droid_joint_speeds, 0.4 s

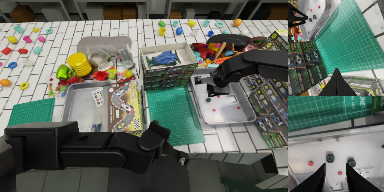R joints -63 47 96 -78 -44 41 47, 528 -284 60, 3 2 -100, 100 -8 3, 35. L joints 28 -24 -88 120 -18 -22 -66, 341 -48 112, 55 -47 -69, -63 31 -71, 0. Torso joints 12. Base. Camera 220 23 580, 49 0 -87, 0 -100 -1

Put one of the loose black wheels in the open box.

[0.02, -0.01, 0.01, 0.02, 0.01, 0.00, -0.01, 0.64, 0.00, 0.00, 0.00, 0.00, 0.00, 0.00, 0.00, 1.00, 0.000, 0.000, 0.000, 0.000]
